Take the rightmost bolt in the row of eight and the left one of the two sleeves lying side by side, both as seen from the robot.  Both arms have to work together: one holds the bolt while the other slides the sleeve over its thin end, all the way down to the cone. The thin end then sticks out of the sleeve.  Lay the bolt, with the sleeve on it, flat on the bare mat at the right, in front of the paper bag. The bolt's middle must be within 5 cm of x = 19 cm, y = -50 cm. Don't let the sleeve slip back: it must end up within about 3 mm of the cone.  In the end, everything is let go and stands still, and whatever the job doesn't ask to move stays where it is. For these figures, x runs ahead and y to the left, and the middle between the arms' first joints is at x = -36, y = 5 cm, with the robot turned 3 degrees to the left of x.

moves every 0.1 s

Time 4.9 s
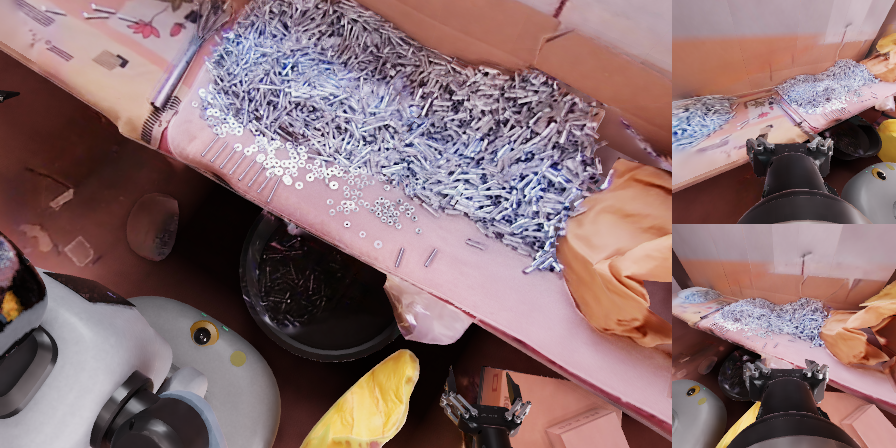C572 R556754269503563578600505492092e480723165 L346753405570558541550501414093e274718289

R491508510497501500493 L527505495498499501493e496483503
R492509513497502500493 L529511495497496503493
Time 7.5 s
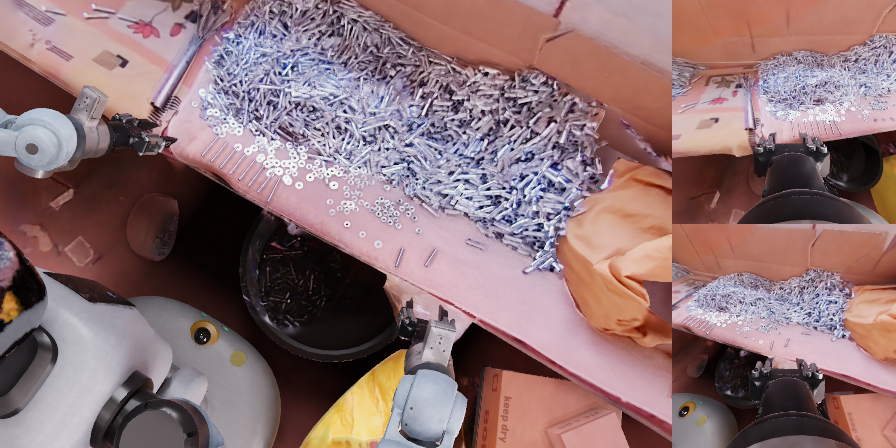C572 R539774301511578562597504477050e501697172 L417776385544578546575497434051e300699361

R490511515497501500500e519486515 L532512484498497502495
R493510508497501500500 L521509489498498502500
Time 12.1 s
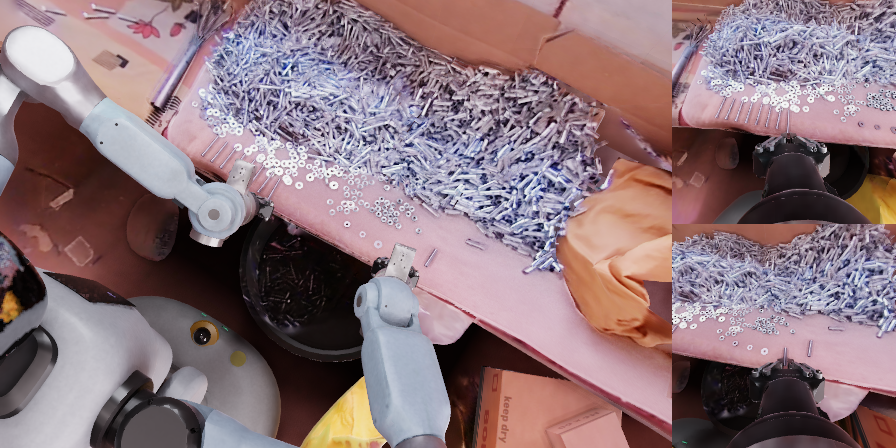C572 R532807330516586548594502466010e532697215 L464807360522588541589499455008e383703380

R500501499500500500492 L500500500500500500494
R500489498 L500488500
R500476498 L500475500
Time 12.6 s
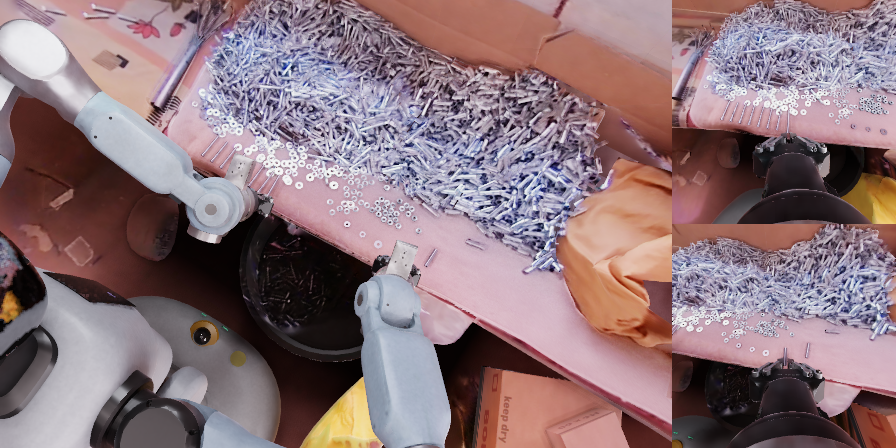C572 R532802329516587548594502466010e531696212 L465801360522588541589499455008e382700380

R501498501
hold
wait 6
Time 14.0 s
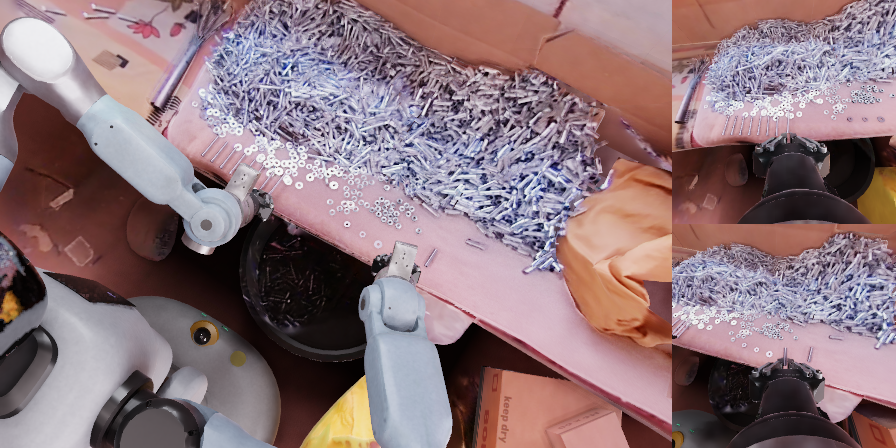C572 R530799330511585552597503475009e530696209 L466799361527583549579510440008e387695379

R494493503503493501492 L507491500512515504494
R495493504503493500492 L507492500512515504494e521480490
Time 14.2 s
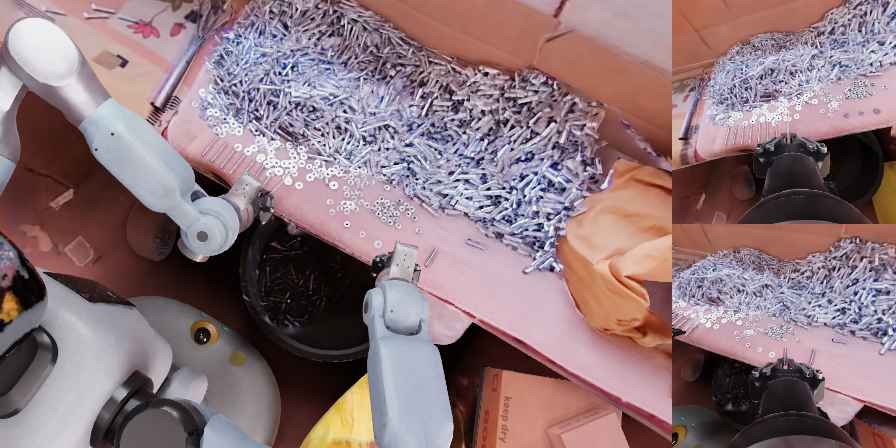C572 R529798331508584554598504480009e529696208 L467797361530580553572517433008e391692377

R494494505503492500492 L507492500512515504494e520480490
R494494505503492500492 L507491501512515504494
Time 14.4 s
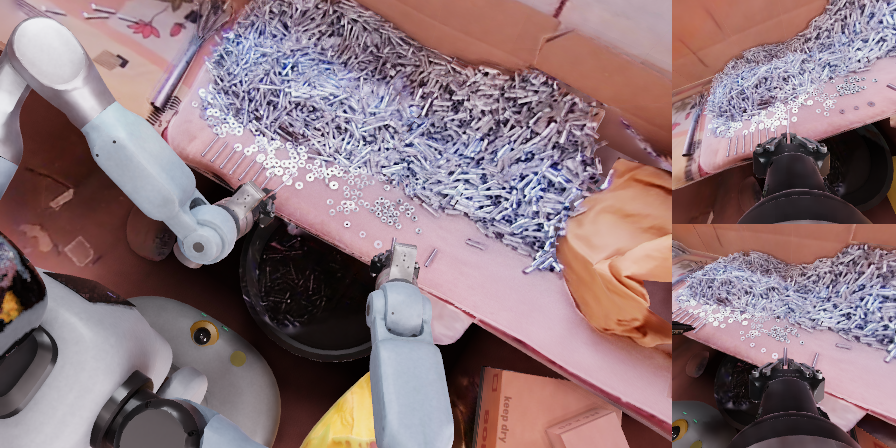C572 R527796332504583556599504486009e529696207 L469795361534576556564525427008e395688375

R495494504503493500492 L507492501512515504494
R495494505503493500492 L508493501512516504494
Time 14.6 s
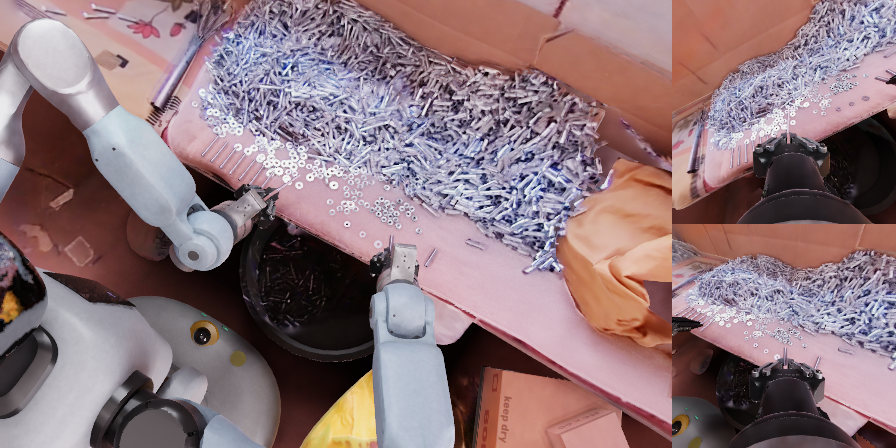C572 R526795332501582558600505491009e528696206 L470794362539572558554533423008e398685373

R494495505503492501492 L507493501512516504494
R494495505503492501492 L508493500512515504494e506499496
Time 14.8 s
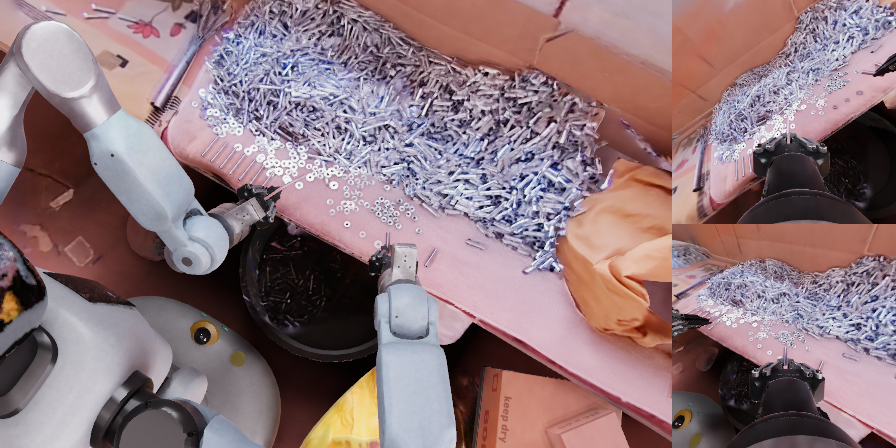C572 R524794333497580560600506498009e528696206 L472792362544567560544542421008e400683372

R495496504503493500492 L508493500512515504494e504504499
R494496505503492500492 L507496498511515504494
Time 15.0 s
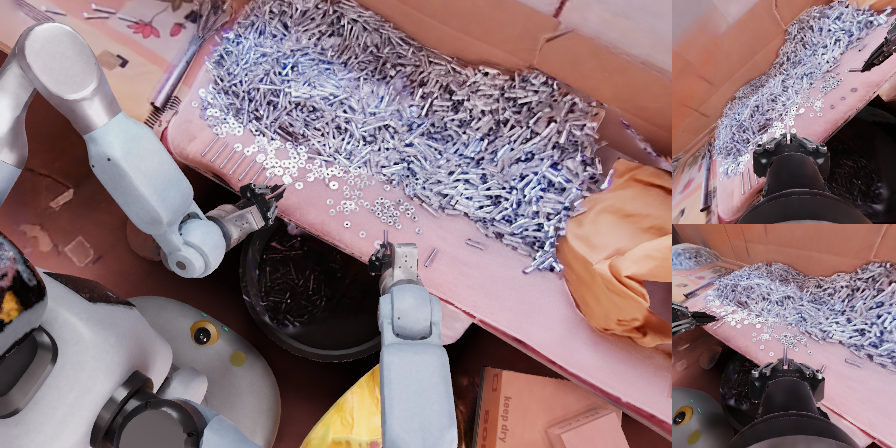C572 R523793334493579561600506503009e528696206 L473791363549563560534550420008e401683372

R493496504502492500492 L506496499511515504494
R494497504502493500492 L508494500512515504494e499504501
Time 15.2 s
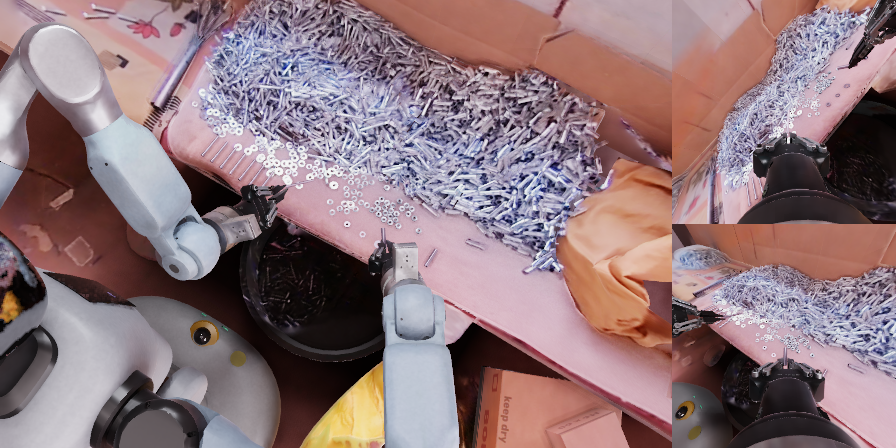C572 R522792335490578562599506509009e528696206 L475789363554559560523558422008e402682371

R492497506503492501492 L509494501512515504494e494510505
R492498506503492500492 L507498499510514504494
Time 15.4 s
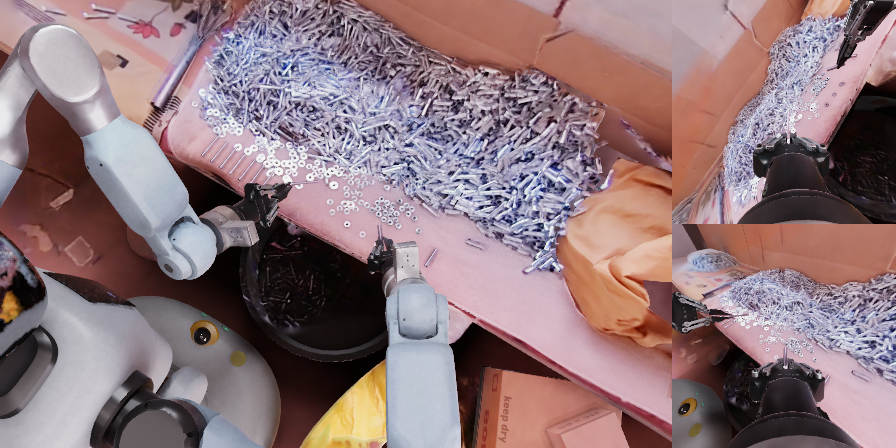C572 R521791336486576563599506514009e528696206 L477788363559556559513565425008e401683372

R493498505503492500492 L507497499511514504494
R491498505502492501492 L508495500512515504494e492505505
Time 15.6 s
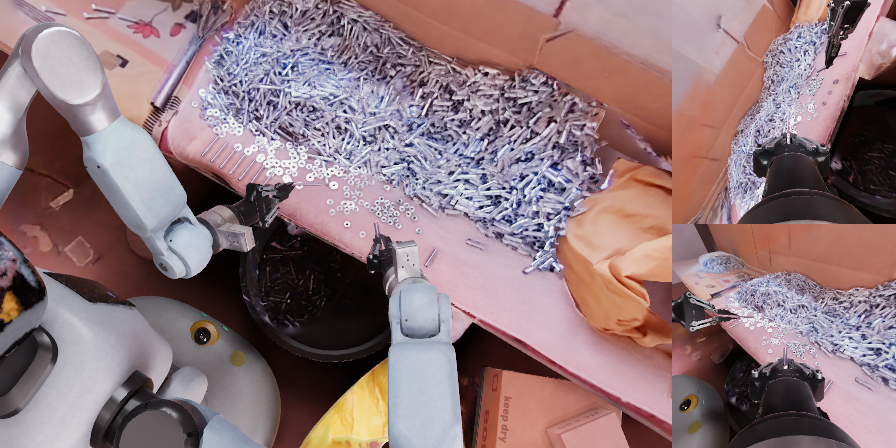C572 R519790336482575564598506520009e529696207 L479787363564552557503572431008e401683371

R492499505502492500492 L509495500512515504494e486510509
R492499505503492500492 L506498501510514504494
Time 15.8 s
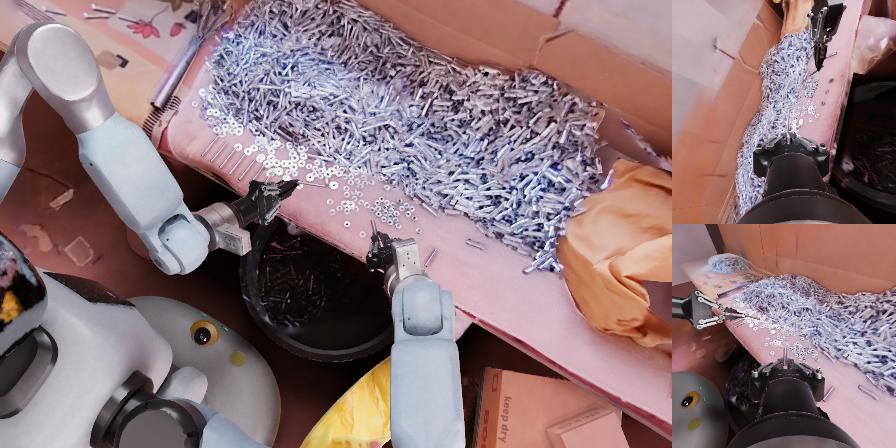C572 R518789338479573565596505526009e529696208 L481786364569549553494577437008e398684373

R492500504503492501492 L508498499510515504494
R491500504502492500492 L509495502512515503494e490500505
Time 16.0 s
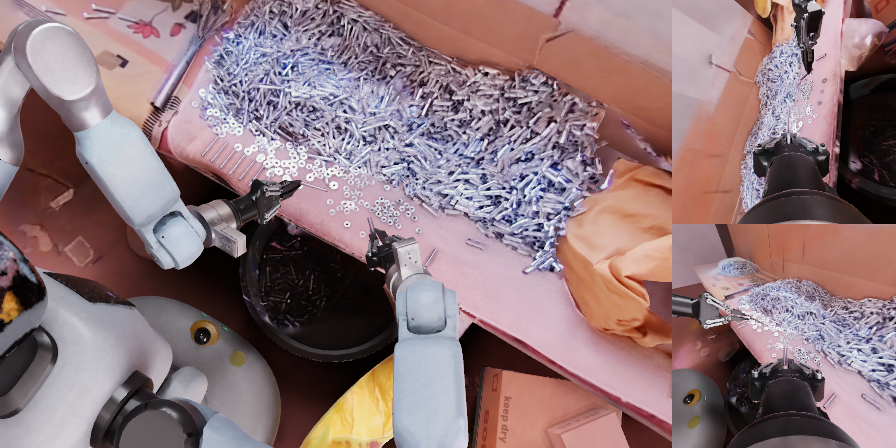C572 R517789339475572565595505531009e530696209 L483785364574547549484582445008e398682373

R491501504502492500492 L510495501512515503494e486505508
R490500505502492501492e504495512 L507499503511513504494
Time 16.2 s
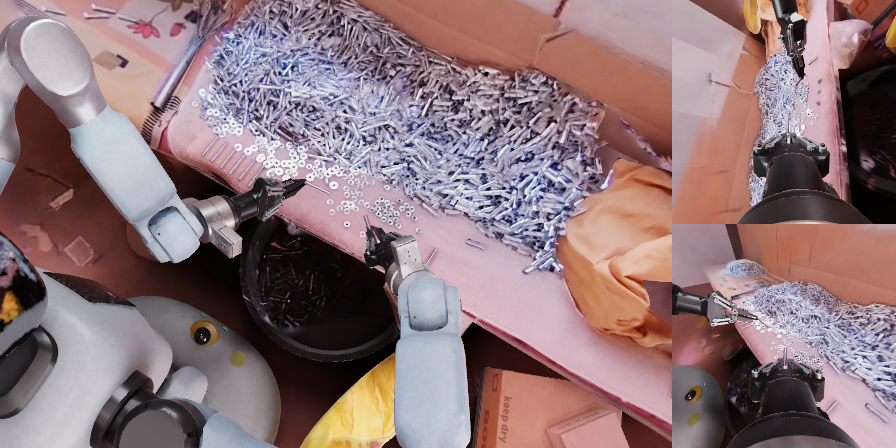C572 R515788339471570565593504537009e530695211 L484784364578545544477586454008e396682374

R492502504502492501492e504495512 L509497502512514504494
R492500505503492500492 L510494503512515504494e496489499
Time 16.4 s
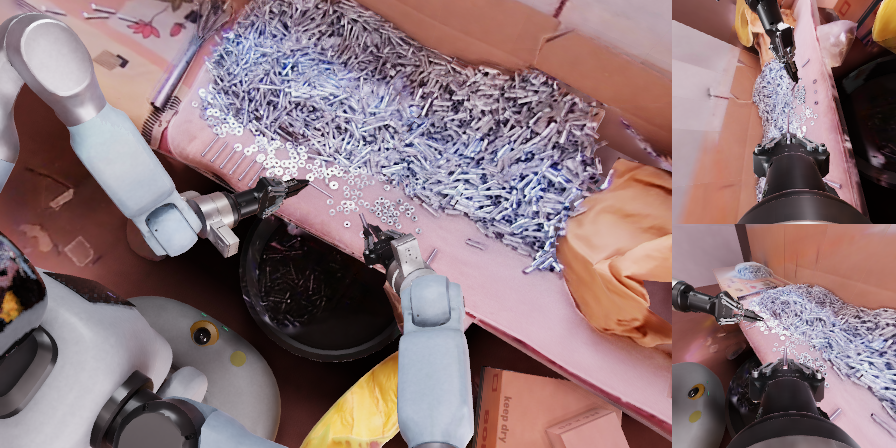C572 R513788340467568565591504542009e531695213 L487783364581543539469589465008e396679373

R493501504502492500492 L510495504512515504494e493491501
R491502503502491500492 L509496506512513503494
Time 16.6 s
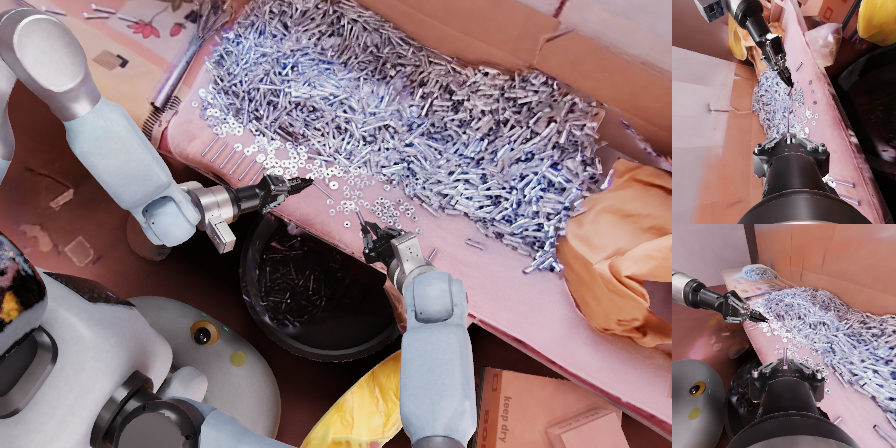C572 R512787341463567564588503548009e532694215 L488782365584543534464590476008e395677373

R491502504502492500492 L510495504512514503494
R491503503501493500492 L510496502511514503494e498490498
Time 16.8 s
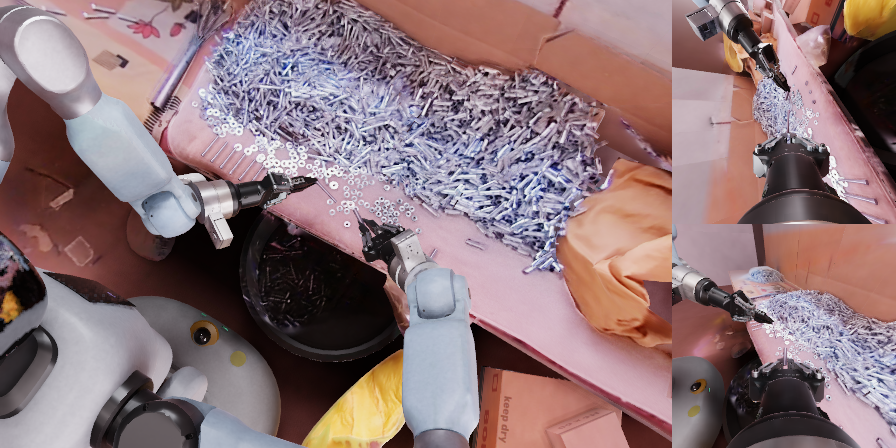C572 R511787342460566563585502552010e533694217 L491782365586542527460591488008e396674372

R494503501501495500492 L506496504508508502494e490499504
R495503501501496500492 L504498505506505501494
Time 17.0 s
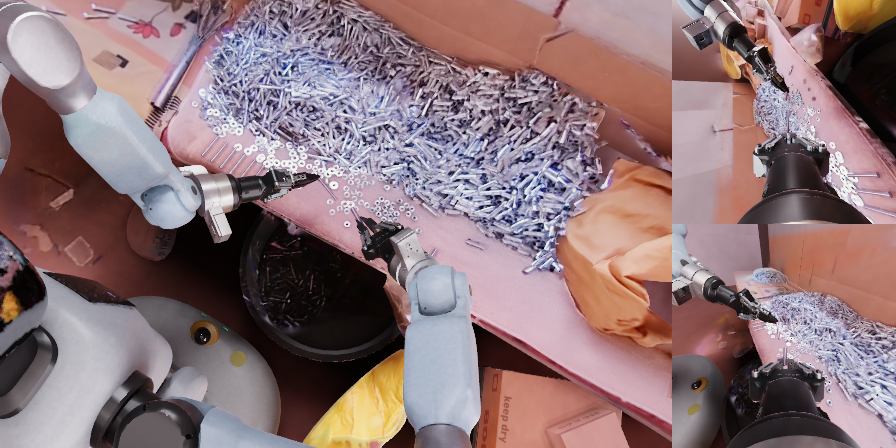C572 R510787343458565563584501555010e533694219 L491781366587542526458591495008e394673372

R494503501501495501491 L507498499505508501494
R493502501501495501491 L507498501506508502494e495496501
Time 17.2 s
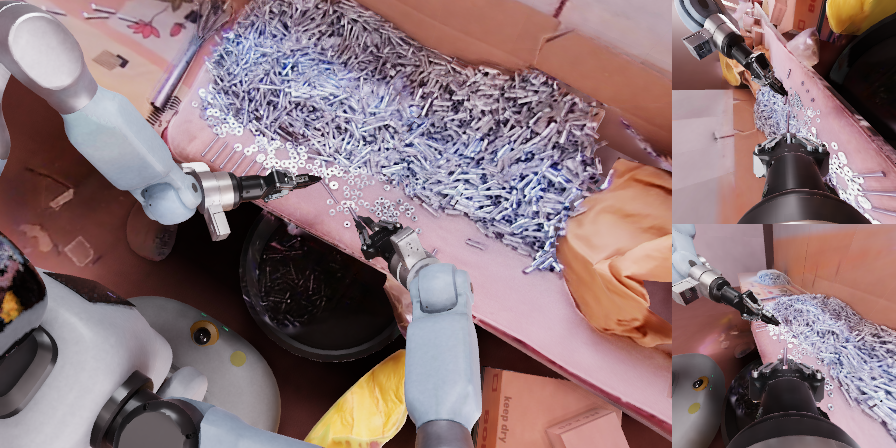C572 R509787343455564562582501557010e533694220 L493781365588542521457590502008e394672372

R496503501500496500491 L506497503506507501494e491500504
R495503501 L503498503502503500494
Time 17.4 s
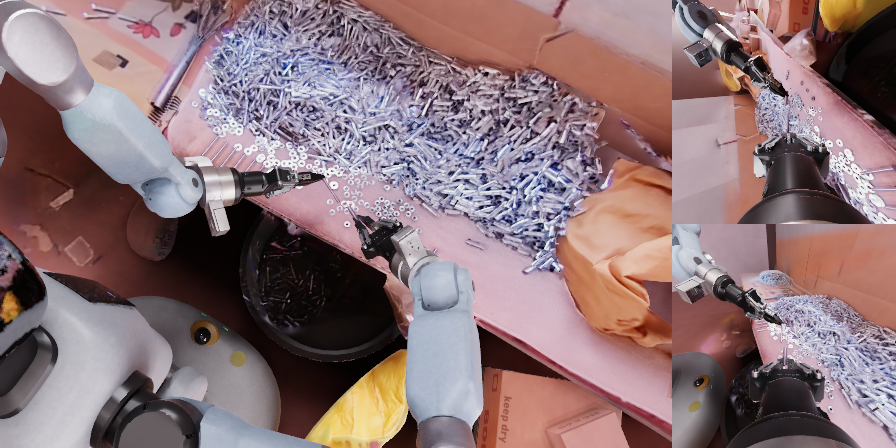C572 R508787344454564562581501559010e534694221 L494780366589542519456590507008e393672373

R495501503
R496501502 Le491508506
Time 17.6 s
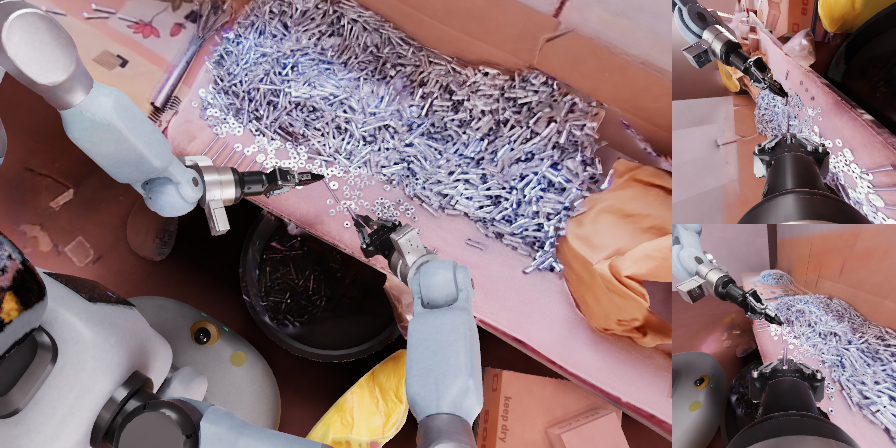C572 R508787344454564561580501560010e534694222 L494780366589542519456589507008e392672373

R497501501 Le491508506
R498501500
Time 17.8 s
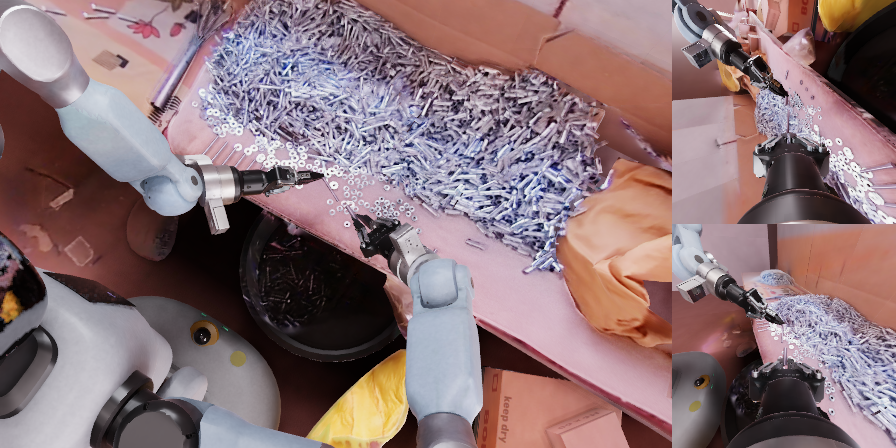C572 R508787344454564561580501560010e534694222 L493780367589542519456590507008e390673374

R498501500 L502500498
R498501500 L502501498
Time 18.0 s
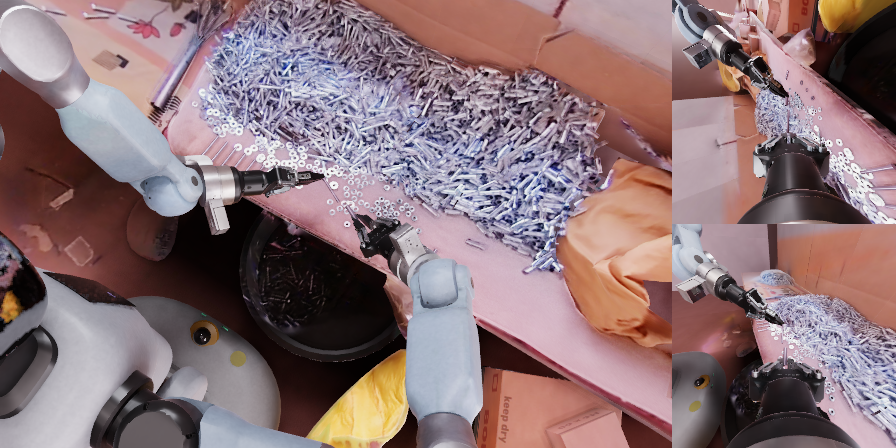C572 R508787344454564561580501560010e534694222 L494780366589542519456590507008e390673374

R498501500 L501500499
R498501500
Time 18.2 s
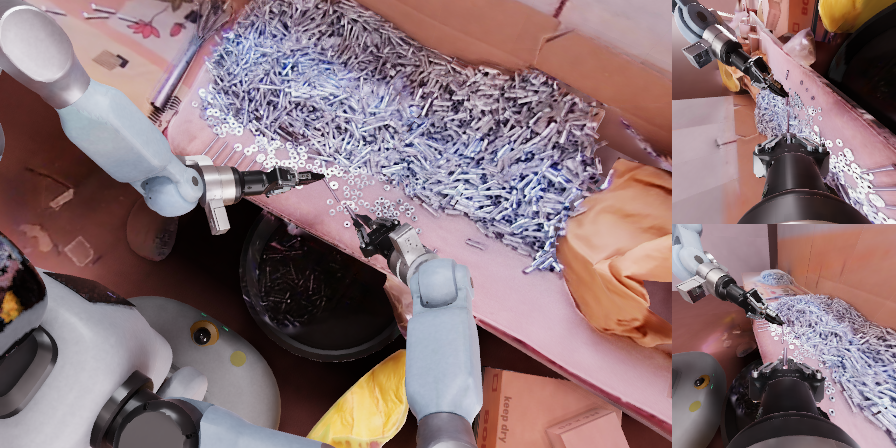C572 R508787344454564561580501560010e534694222 L494780366589542519456590507008e390674374

hold
hold
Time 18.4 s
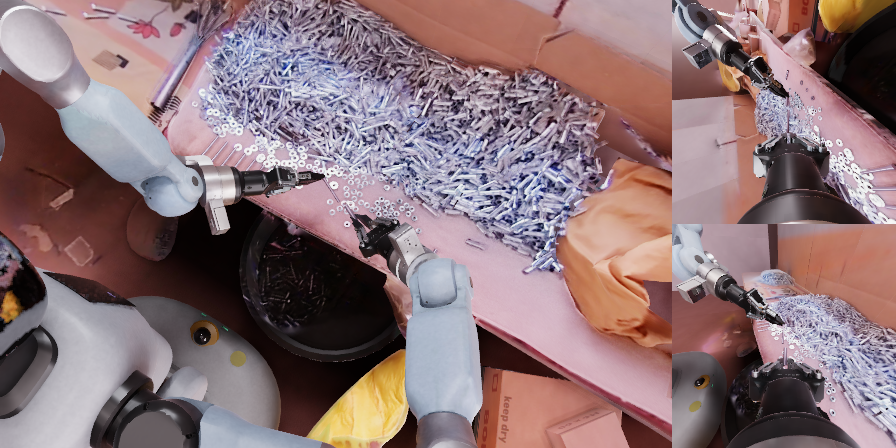C572 R507787344454564561580501560010e534694222 L494780366589542519456590507008e390674374

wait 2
R497500500499501500491
R495500501
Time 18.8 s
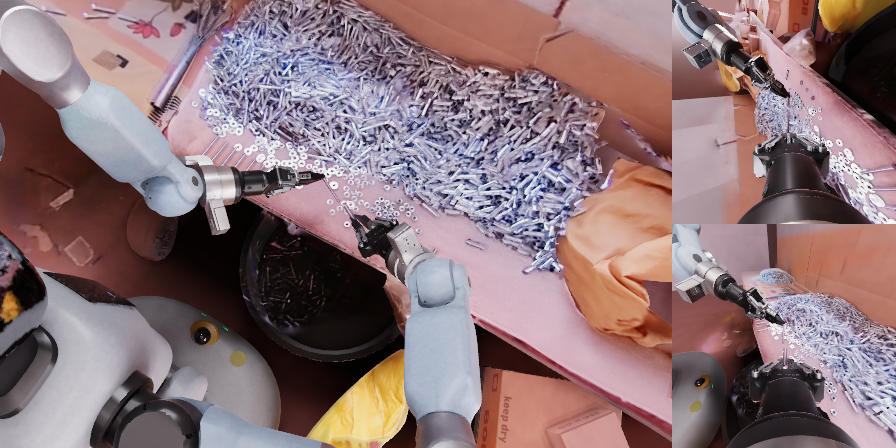C572 R507788344454565561581502559010e534694222 L494780366589542519456590507008e390674374

R494499501499501500491
R495498502
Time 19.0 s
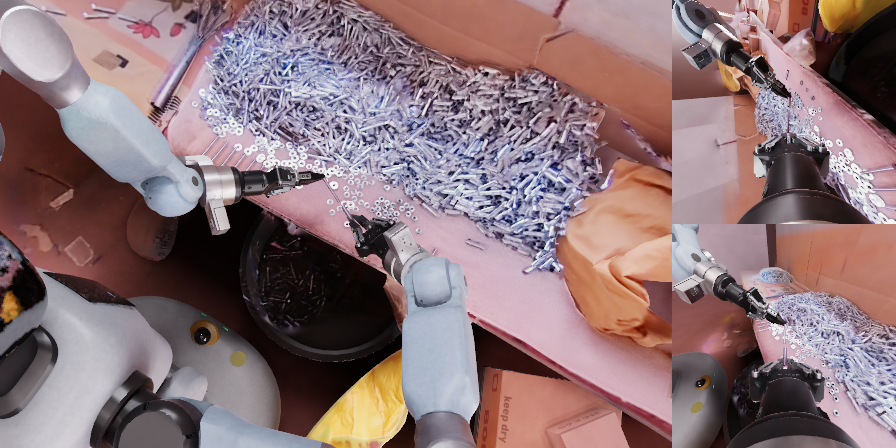C572 R505788344455566560581502559010e534694222 L494780366589542519456590507008e390674374

R495497502500501500491
R497498502
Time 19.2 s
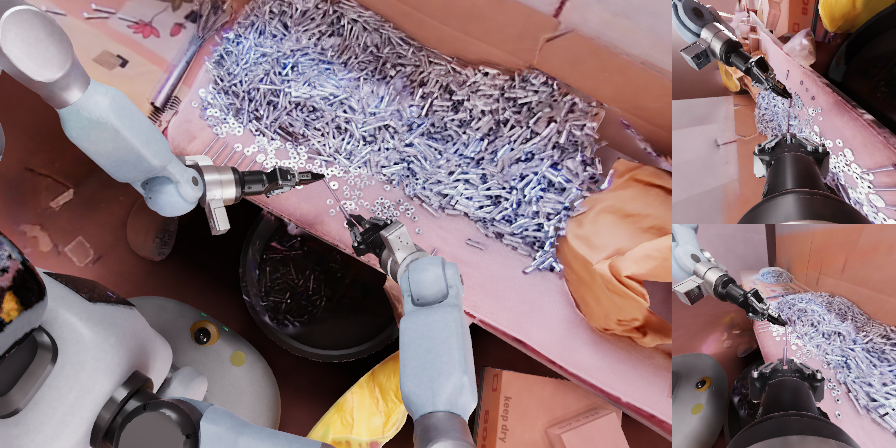C572 R504788345455566560581502558010e534694222 L494780366589542519456590507008e390674374

R499497502
R500498502
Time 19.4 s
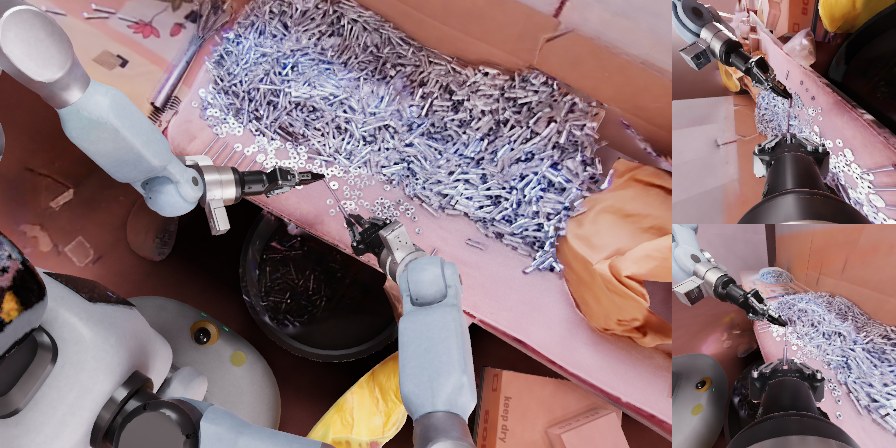C572 R504788345455566560581502558010e534694222 L494780366589542519456590507008e390674374

R500497503
R500498502
R500498501
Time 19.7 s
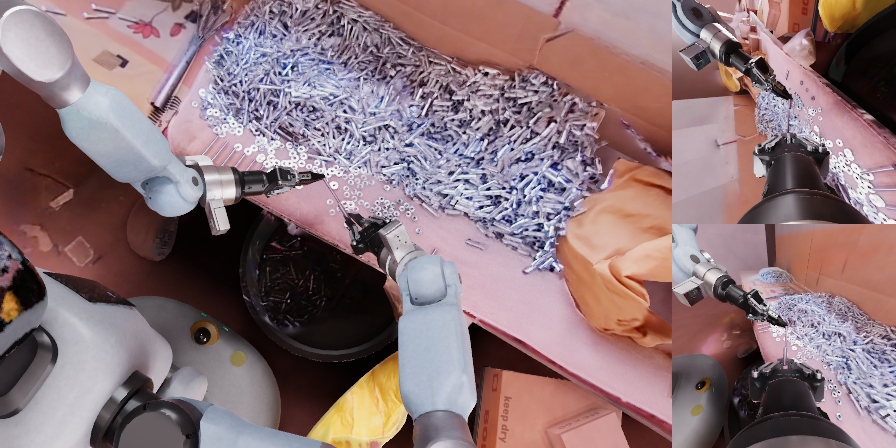C572 R504788345455566561581502558010e534694222 L494780366589542519456590507008e390674374

R501498501
R501498501
R501498501
R501498501
R501498501
hold
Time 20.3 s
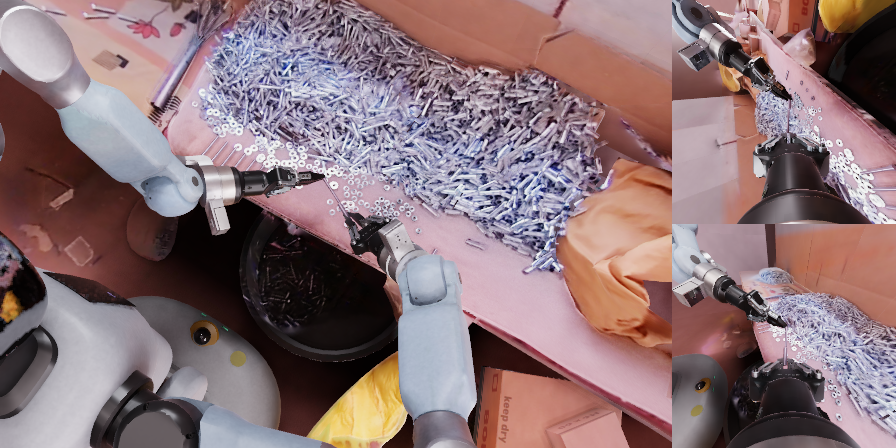C572 R504787345455565561581502558010e534694222 L494780366589542519456590507008e390674374

hold
hold
hold
hold
R501500500
R501500500
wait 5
R499499501
R499499501
R499499501
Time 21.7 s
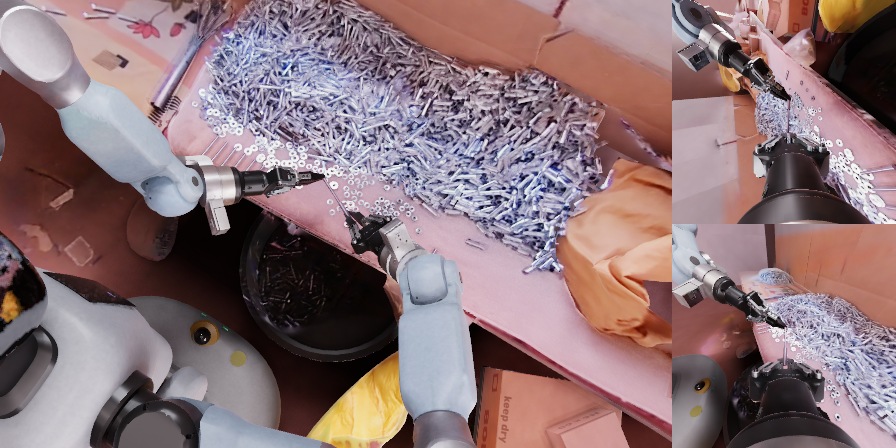C572 R504787346455565561582502558010e534694222 L494780366589542519456590507008e390674374

R498499501
R498499502
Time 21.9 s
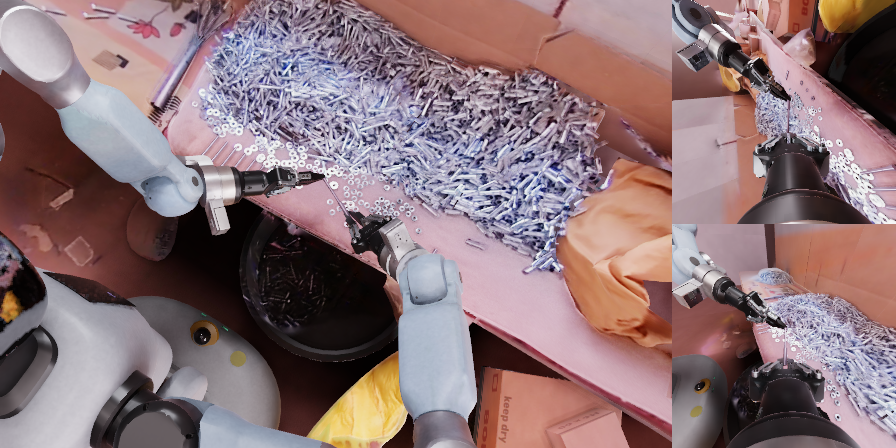C572 R504787346455565561582502558010e534694222 L494780366589542519456590507008e390674374

R498500502
R498500502
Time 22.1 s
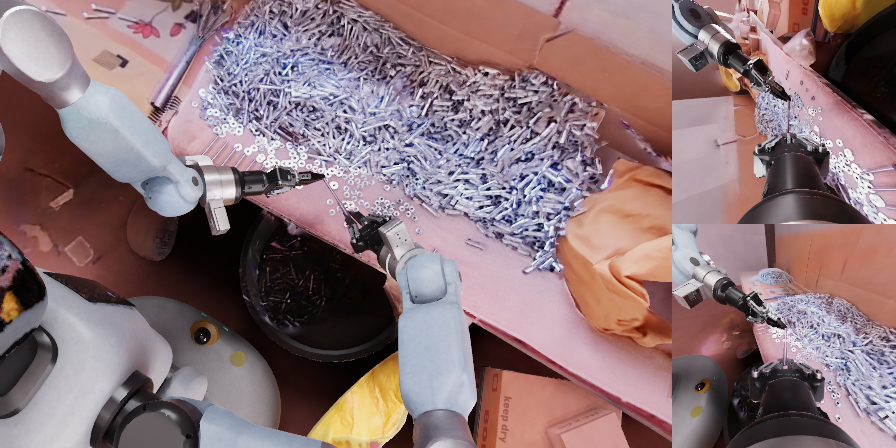C572 R504787346455565561582502558010e534694223 L494780366589542519456590507008e390674374

hold
hold
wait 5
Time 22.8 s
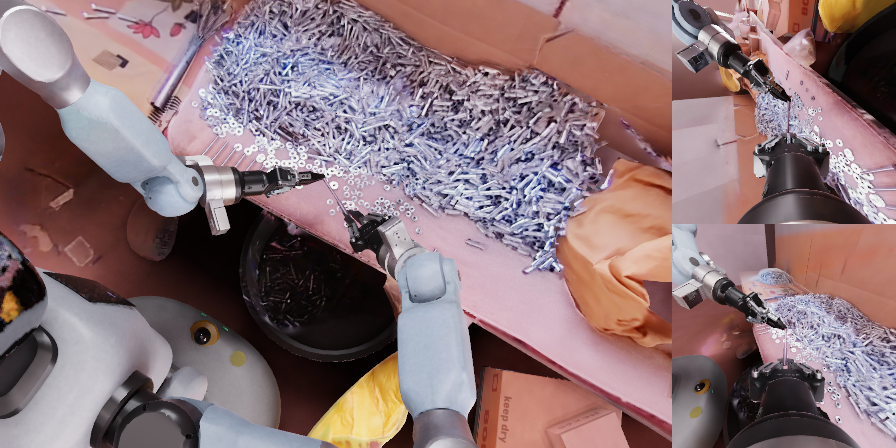C572 R503787346455565561582502558010e534694223 L494780366589542519456590507008e390674374

hold
R499500501
R499500502
R498500502
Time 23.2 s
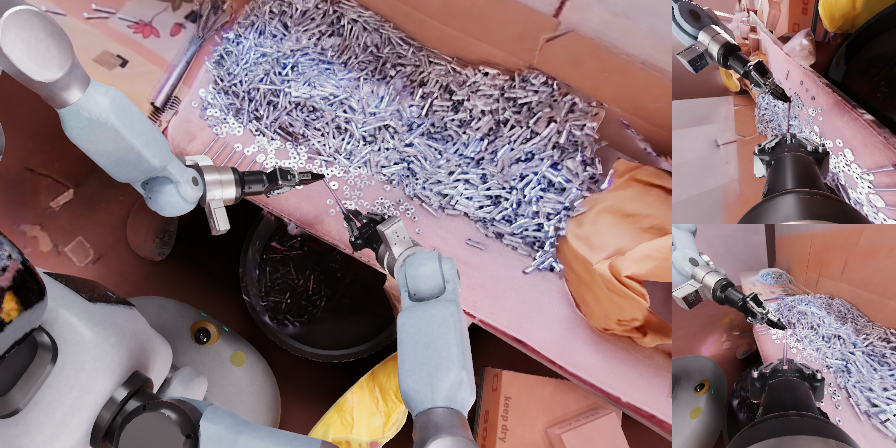C572 R503786347455565561581502558010e534694223 L494780366589542519456590507008e390674374

hold
hold
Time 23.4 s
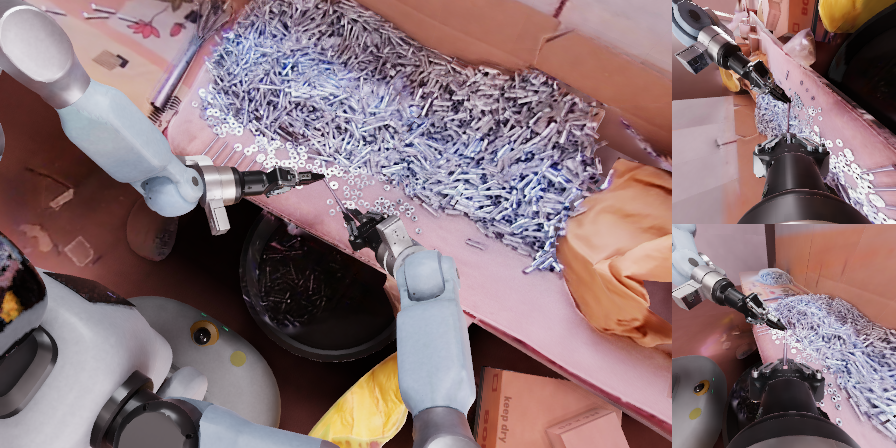C572 R503786347455565561581502558010e534694224 L494780366589542519456590507008e390674374

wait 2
R498499503
R496498505
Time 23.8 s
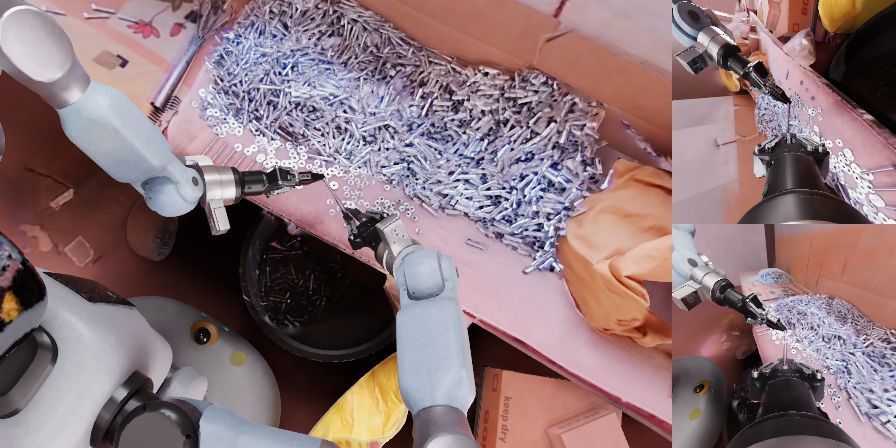C572 R502786348455565561582502558010e534694224 L494780366589542519456590507008e390674374

R492495510
R491494513
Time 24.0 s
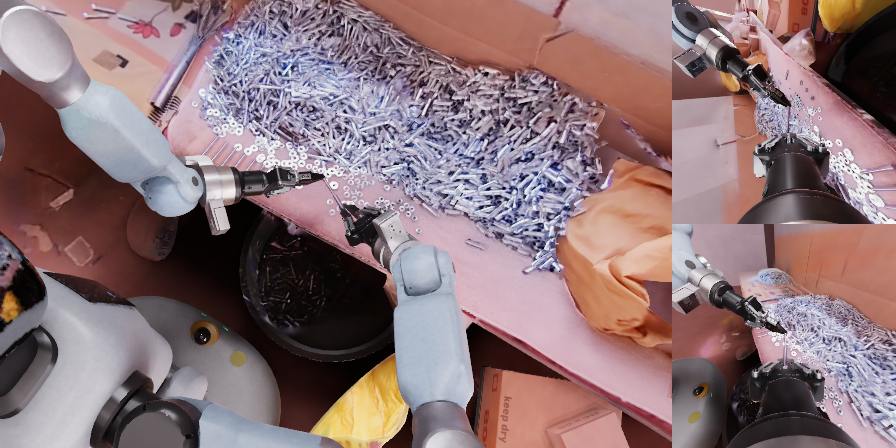C572 R501785350455566561582502558010e535694226 L494780366589542519456590507008e390674374

R492495511
R495496508
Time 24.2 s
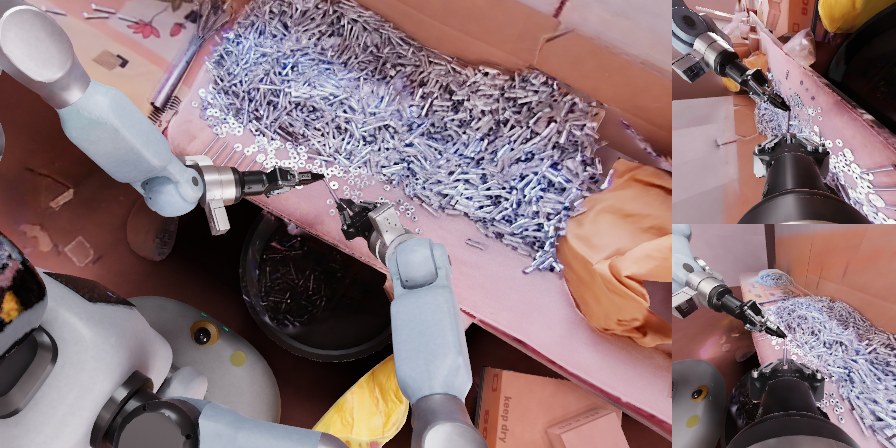C572 R499784352455565561582502558010e535694228 L494780366589542519456590507008e390674374

R495497507
R495497507
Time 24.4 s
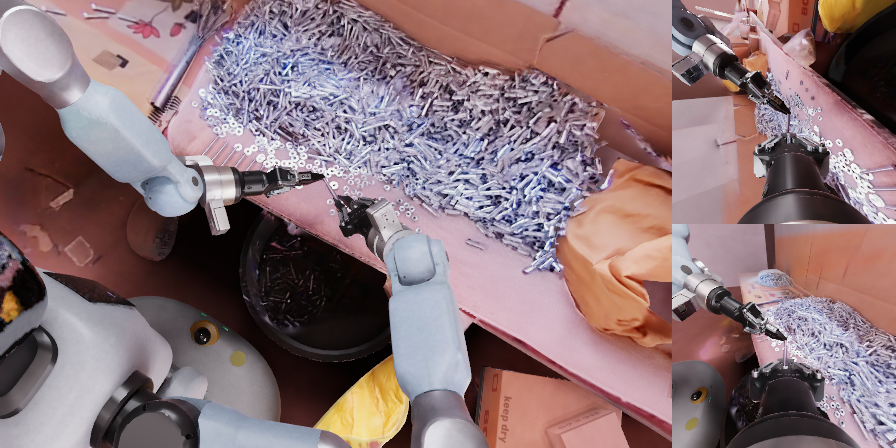C572 R498784353455565561582502558010e535693229 L494780366589542519456590507008e390674374

R496497506
R497498505
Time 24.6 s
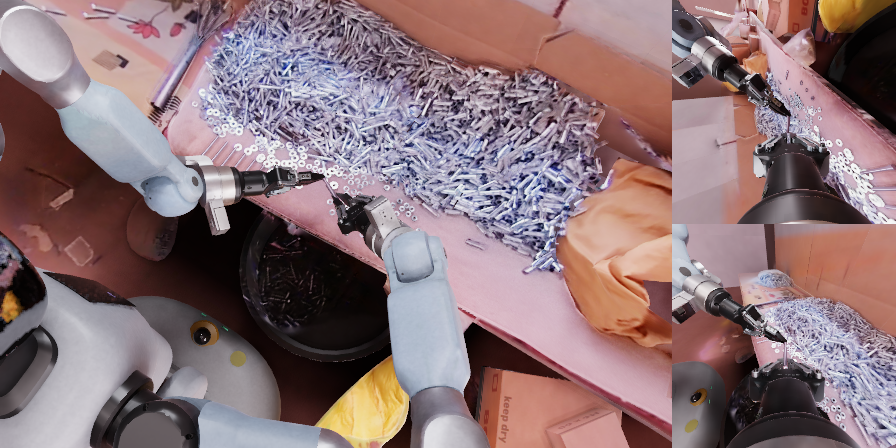C572 R498783355455565561582502558010e535693230 L494780366589542519456590507008e390674374

R498498503
R498498503
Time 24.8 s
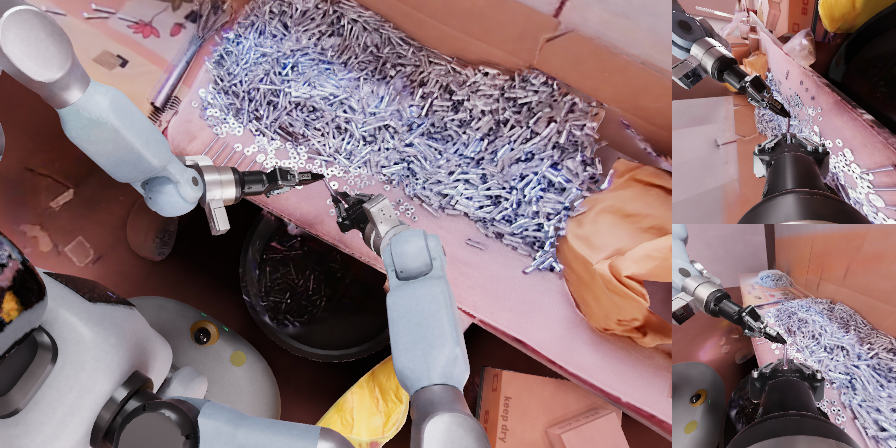C572 R497783355455565561582502558010e535693230 L494780366589542519456590507008e390674374

R497498504
R497498504
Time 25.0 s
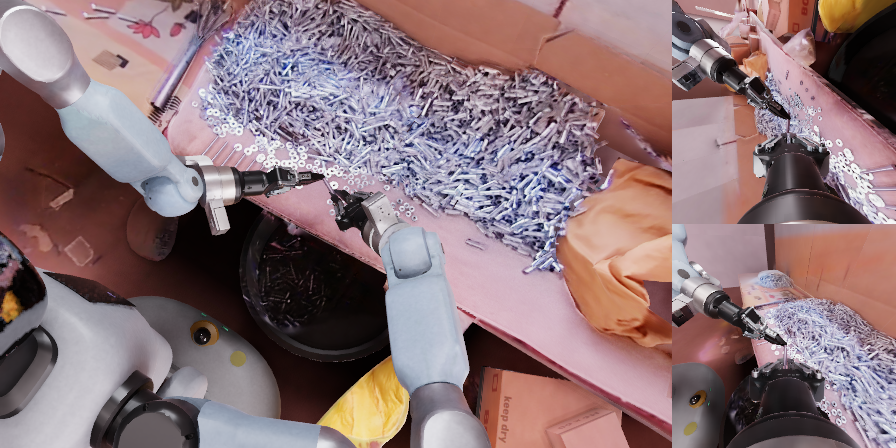C572 R497783356455565561582502558010e535693231 L494780366589542519456590507008e390674374

R498499503
R499499502
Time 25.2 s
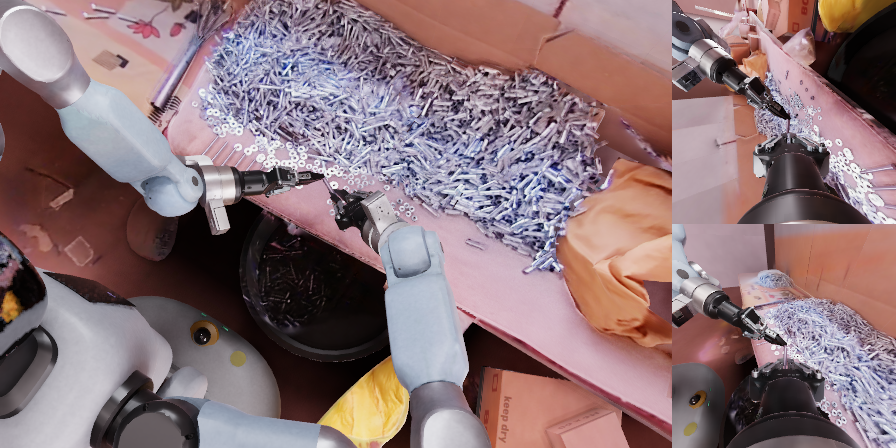C572 R497783356455566561582502558010e535693231 L494780367589542519456589507008e390674374

hold
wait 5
L500500499500500500516
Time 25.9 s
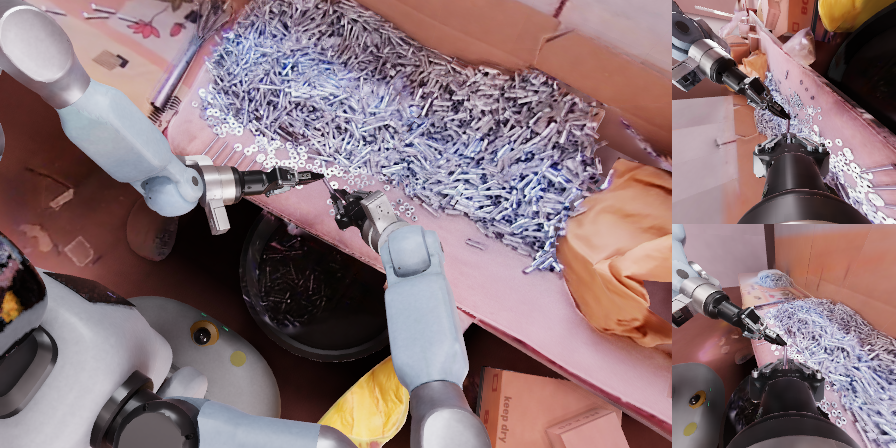C572 R497783356455566561582502558010e535693231 L494780367589542519456590507008e390674374

L500500499500500500516
L500500500500500500512
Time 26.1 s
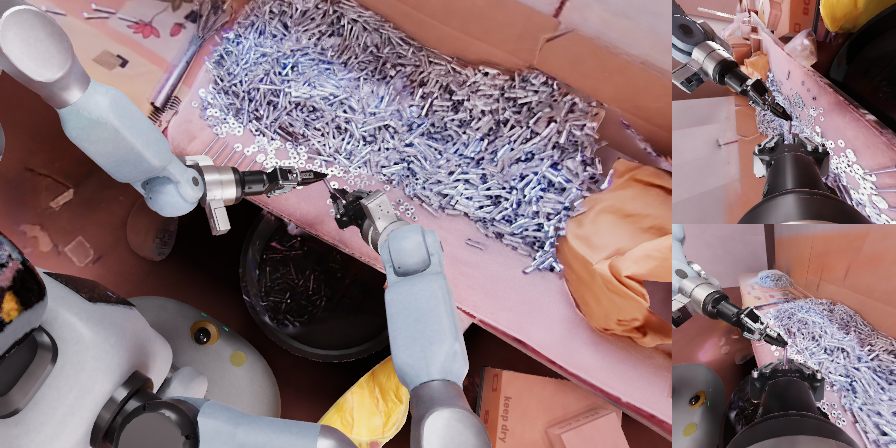C572 R496783357455566561582502558010e535693232 L494779366589541519457590507020e390674374

L498503501
L498504501
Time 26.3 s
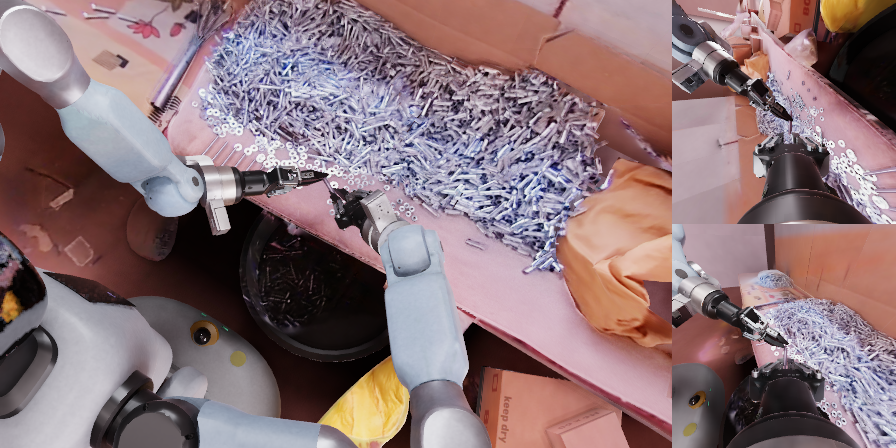C572 R496783357455566561582502558010e535693232 L494779366589541519457590507021e390674374

L498504502
L498504502
R503502494 L490500504
